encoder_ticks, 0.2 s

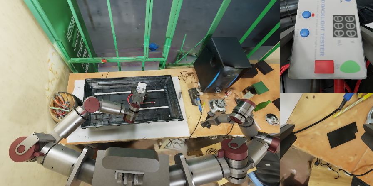R joints 136 -26 -88 -123 84 131 13, 314 -473 157, 30 -2 -95, 61 -76 21, 82. L joints -9 113 -155 57 116 70 -98, 551 -9 69, 71 -8 -70, -17 -98 -6, 68. Camera -38 -19 1171, 46 1 -89, 6 -100 2
3598,1748,1051,648,3009,3535,2198,82,1948,3338,285,2691,3362,2843,931,68

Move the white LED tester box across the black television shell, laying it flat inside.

3598,1748,1051,648,3009,3535,2198,82,1931,3332,282,2716,3361,2852,921,54
